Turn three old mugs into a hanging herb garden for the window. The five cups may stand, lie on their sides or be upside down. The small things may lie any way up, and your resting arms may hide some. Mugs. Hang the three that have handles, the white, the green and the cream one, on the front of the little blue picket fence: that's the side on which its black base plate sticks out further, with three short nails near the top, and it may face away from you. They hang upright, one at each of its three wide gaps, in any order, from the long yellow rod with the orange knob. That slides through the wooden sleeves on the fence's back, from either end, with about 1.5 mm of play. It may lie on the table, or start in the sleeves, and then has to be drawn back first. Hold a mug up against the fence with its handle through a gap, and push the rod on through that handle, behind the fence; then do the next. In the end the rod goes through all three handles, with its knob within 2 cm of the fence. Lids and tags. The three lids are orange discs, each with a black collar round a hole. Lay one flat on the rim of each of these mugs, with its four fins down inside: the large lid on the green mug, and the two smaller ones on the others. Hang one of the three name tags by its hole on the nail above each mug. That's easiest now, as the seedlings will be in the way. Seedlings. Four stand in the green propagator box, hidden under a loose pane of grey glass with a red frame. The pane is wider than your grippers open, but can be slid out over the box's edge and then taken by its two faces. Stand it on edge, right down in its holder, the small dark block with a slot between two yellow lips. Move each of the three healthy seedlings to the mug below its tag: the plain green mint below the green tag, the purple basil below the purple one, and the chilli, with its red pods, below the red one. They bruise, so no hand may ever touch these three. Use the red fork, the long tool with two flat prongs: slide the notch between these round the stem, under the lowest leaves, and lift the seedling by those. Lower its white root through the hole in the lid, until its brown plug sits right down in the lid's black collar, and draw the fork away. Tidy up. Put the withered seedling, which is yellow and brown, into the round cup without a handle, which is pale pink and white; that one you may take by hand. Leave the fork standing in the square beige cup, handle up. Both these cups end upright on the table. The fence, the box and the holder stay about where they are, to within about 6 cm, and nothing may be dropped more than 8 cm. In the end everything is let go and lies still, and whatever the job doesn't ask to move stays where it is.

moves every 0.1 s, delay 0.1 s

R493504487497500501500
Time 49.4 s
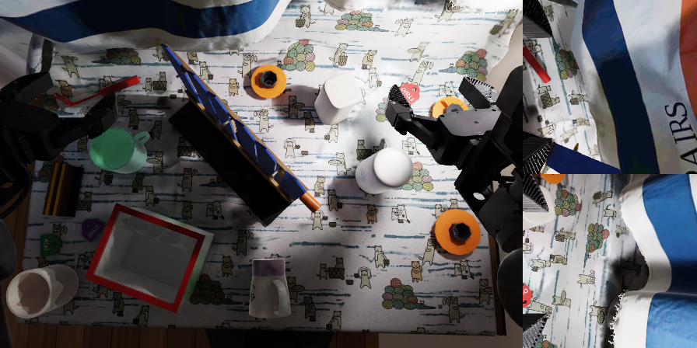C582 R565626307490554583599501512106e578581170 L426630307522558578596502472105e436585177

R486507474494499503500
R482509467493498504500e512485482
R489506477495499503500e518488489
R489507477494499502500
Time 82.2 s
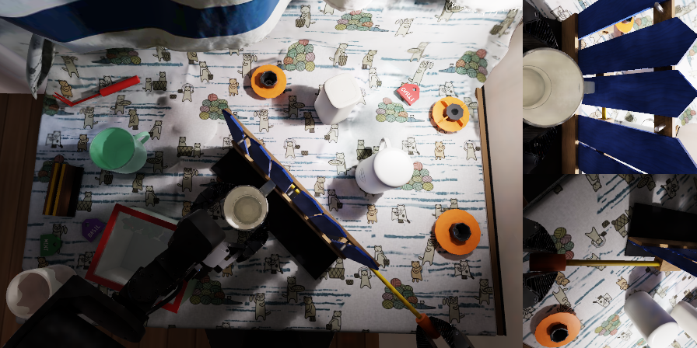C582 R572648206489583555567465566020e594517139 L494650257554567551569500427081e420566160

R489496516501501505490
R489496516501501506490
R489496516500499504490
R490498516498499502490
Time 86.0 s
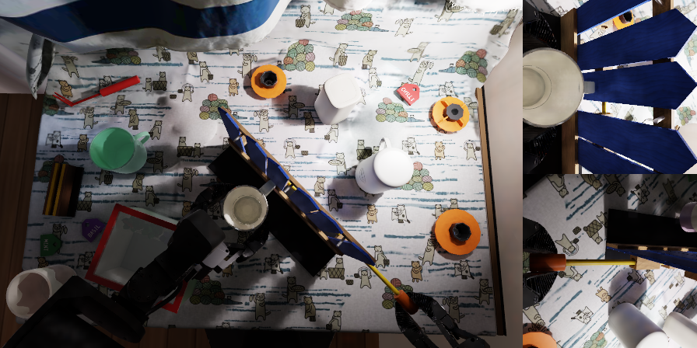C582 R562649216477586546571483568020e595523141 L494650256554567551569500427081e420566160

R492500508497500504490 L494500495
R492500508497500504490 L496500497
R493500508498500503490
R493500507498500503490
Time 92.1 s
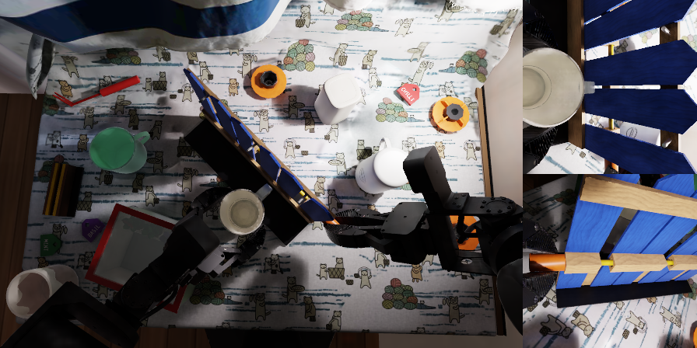C582 R531649248432574504561553559020e596576174 L492650255554567551569500427081e419565159

R494501510498500503490
R494501508497500503490
R494501508497500503490
R494500509497501503490
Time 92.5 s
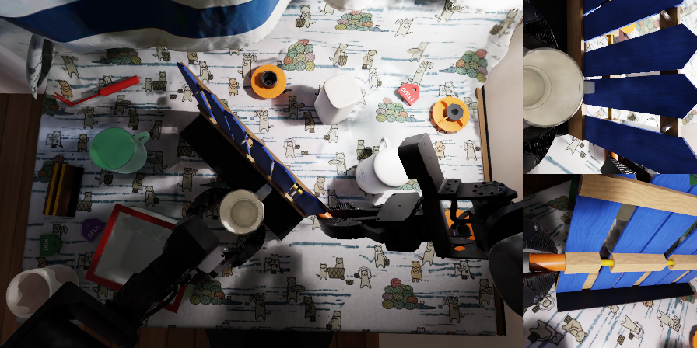C582 R527649251429570501558559556020e595580180 L492650255554567551569500427081e419565159

R494500509497501503490
R495501509497500503490
R495501509497500503490
R494501509497500503490
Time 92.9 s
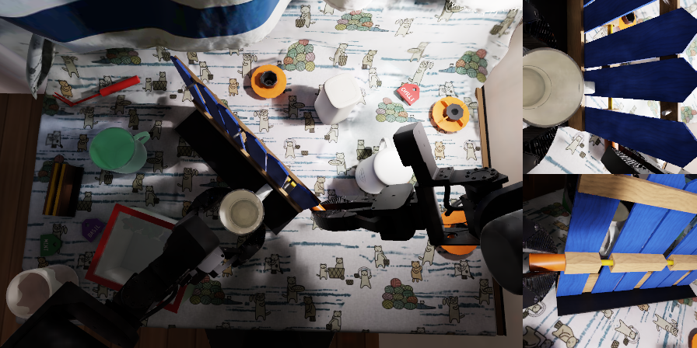C582 R525649254425567498555564553020e593582185 L492650255554567551569500427081e419565159

R494501509497500503490
R494501509497500503490
R495500508497501502490
R496500507498501502490
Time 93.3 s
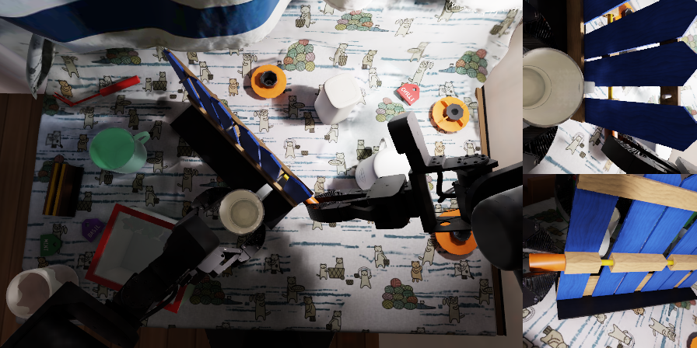C582 R522649256423563495553568550020e592584190 L492650255554567551569500427081e419565159

R497501506498500502490
R497501507498500502490
R496501507498500502490
R497501506
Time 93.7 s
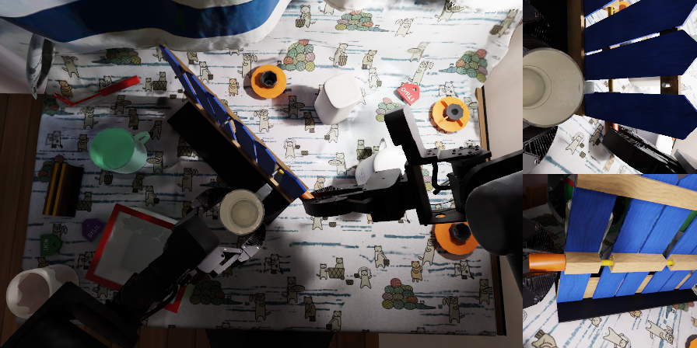C582 R520649258421561493550571549020e591586193 L492650255554567551569500427081e419565159

R499501504
R500501502
hold
Re504499503
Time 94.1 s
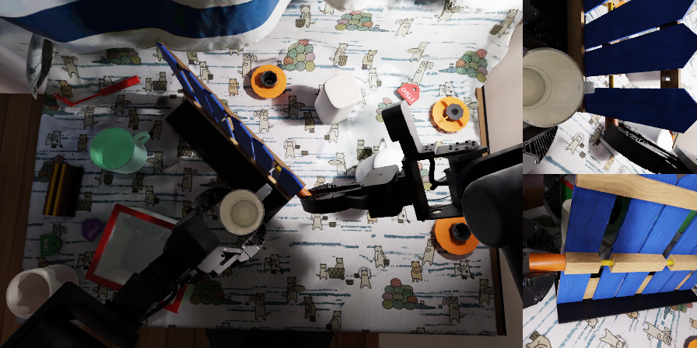C582 R520649259420560493550572548020e591586194 L492650255554567551569500427081e419565159

Re504499503
R502501501
R502501500
R502501500
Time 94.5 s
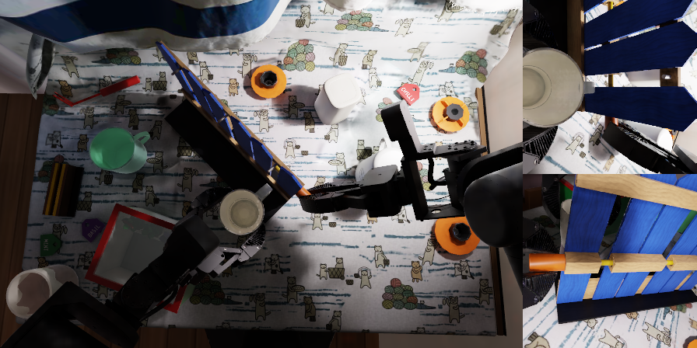C582 R519649259420560493550572548020e592586194 L492650255554567551569500427081e419565159

R505501497501500498507
R509501494503500496500
R511501491504499495500
R511501490504499495500
R510501490503499496500
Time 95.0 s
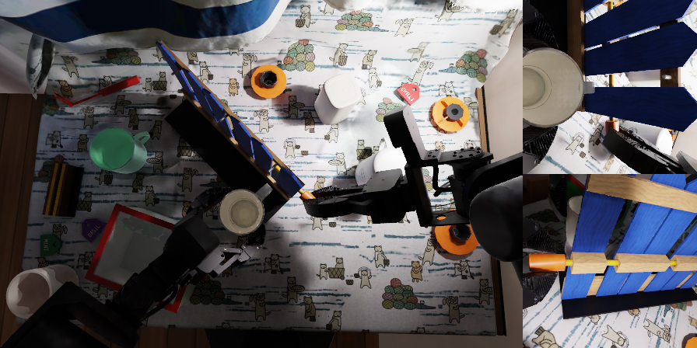C582 R522649257424565496553566553020e593584190 L492650255554567551569500427081e419565159

R510501490503500496500
R510501490503500496500
R511501489503500496500
R511501489503500496500
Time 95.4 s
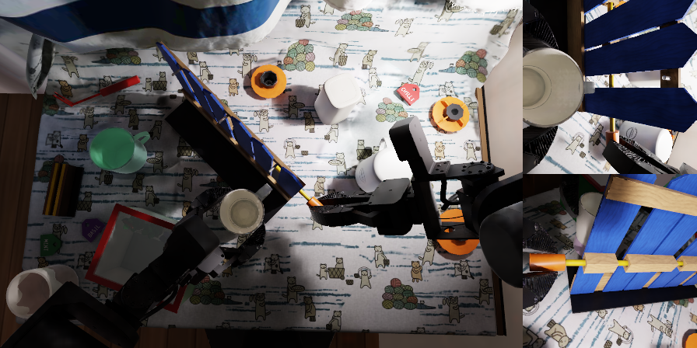C582 R525649255427568499556561556020e595582185 L492650255554567551569500427081e419565159

R510501489503500496500
R510501489502500496500
R510501489502500496500
R510501489503500495500
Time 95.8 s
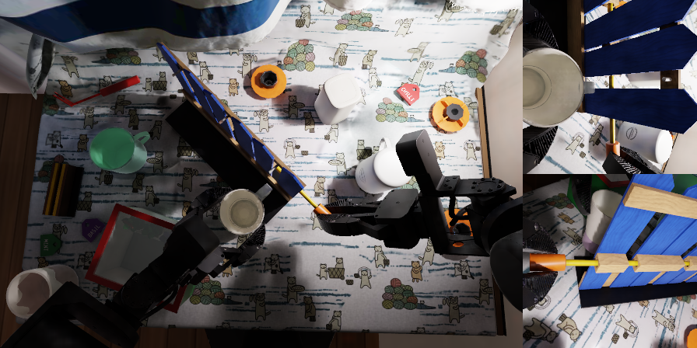C582 R528649251431572503560554559020e597578179 L492650255554567551569500427081e419565159

R511501488503500495500
R510501489502500496500e509488488
R509501490502500497500e509489491
R508501492502499497500
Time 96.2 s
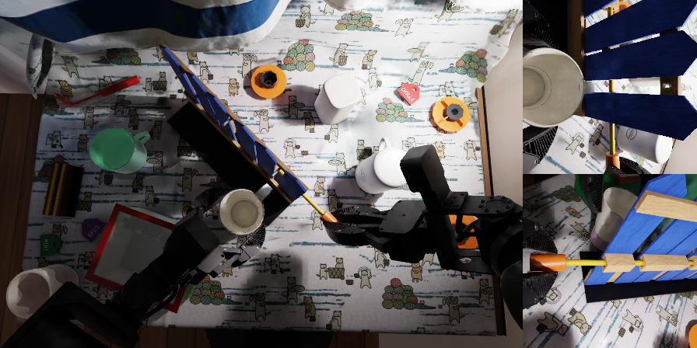C582 R531649248435575507563548561020e598574174 L492650255554567551569500427081e419565159

R507501492501499497500
R508501492501500497500
R508502492502500497500
R506502494
